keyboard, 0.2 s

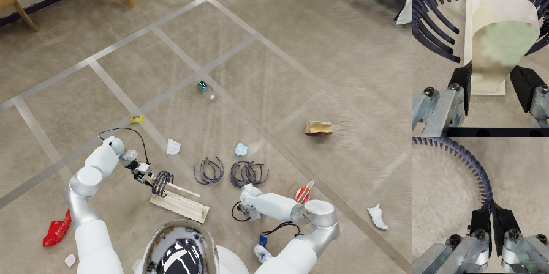R 241 1482 296, 2 100 1, -95 2 -31, 4. L -248 1347 407, 55 76 -35, -37 -16 -92, 38. Camera 1510, 2 89 45, 100 -2 0

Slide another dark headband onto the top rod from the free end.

R> a6 r21 w2 i1 e7 j5 x4 L> x38
